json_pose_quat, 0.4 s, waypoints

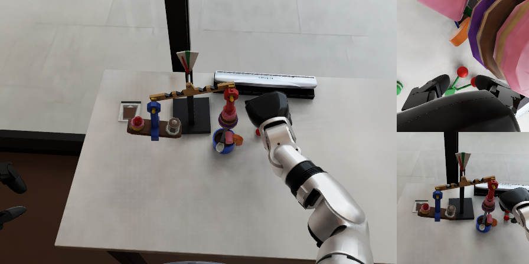R 409 -144 32, 16 -13 -98, 89 46 9, 38, tips -14 55 127, -15 102 124, -48 37 56. L 202 320 126, 15 -56 -82, 99 14 9, 24, tips 22 69 121, 25 100 126, 51 42 48. Camera 0 -6 709, 50 1 -86, 1 -100 -1
{"right": {"position": [0.409, -0.144, 0.032], "rotation": [0.103, 0.522, 0.847, -0.013], "gripper": 0.038, "thumb": [-0.014, 0.055, 0.127], "index": [-0.015, 0.102, 0.124], "middle": [-0.048, 0.037, 0.056]}, "left": {"position": [0.202, 0.320, 0.126], "rotation": [0.253, 0.636, 0.710, -0.166], "gripper": 0.024, "thumb": [0.022, 0.069, 0.121], "index": [0.025, 0.100, 0.126], "middle": [0.051, 0.042, 0.048]}}

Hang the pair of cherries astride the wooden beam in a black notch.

{"right": {"position": [0.410, -0.143, 0.016], "rotation": [0.103, 0.521, 0.847, -0.014], "gripper": 0.034, "index": [-0.015, 0.100, 0.124]}, "left": {"position": [0.202, 0.320, 0.125], "rotation": [0.249, 0.634, 0.712, -0.168], "gripper": 0.029, "thumb": [0.021, 0.070, 0.121], "index": [0.025, 0.099, 0.126]}}
